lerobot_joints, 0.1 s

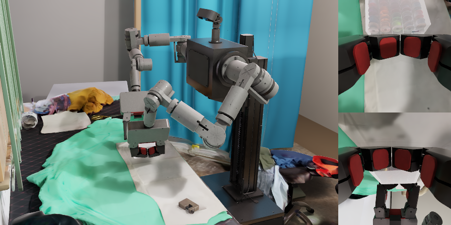R joints -3 71 -6 -102 -97 -47 4, 402 21 45, 10 60 -79, -99 17 1, 1. L joints -130 -75 124 -96 -69 97 48, 416 134 44, -10 -59 -80, -98 20 -2, 0. Camera 856 1679 849, -32 -88 -34, -94 34 0
{"right_j1.pos": -3.3, "right_j2.pos": 71.2, "right_j3.pos": -5.6, "right_j4.pos": -101.7, "right_j5.pos": -96.9, "right_j6.pos": -46.9, "right_j7.pos": 3.7, "right_grip.pos": 1, "left_j1.pos": -130.4, "left_j2.pos": -74.5, "left_j3.pos": 123.9, "left_j4.pos": -95.6, "left_j5.pos": -68.8, "left_j6.pos": 97.1, "left_j7.pos": 48.4, "left_grip.pos": 0}

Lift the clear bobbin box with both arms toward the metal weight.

{"right_j1.pos": -4.0, "right_j2.pos": 70.2, "right_j3.pos": -5.4, "right_j4.pos": -102.0, "right_j5.pos": -96.8, "right_j6.pos": -45.6, "right_j7.pos": 2.6, "right_grip.pos": 0, "left_j1.pos": -130.1, "left_j2.pos": -74.5, "left_j3.pos": 123.1, "left_j4.pos": -95.0, "left_j5.pos": -69.6, "left_j6.pos": 96.8, "left_j7.pos": 49.0, "left_grip.pos": 0}
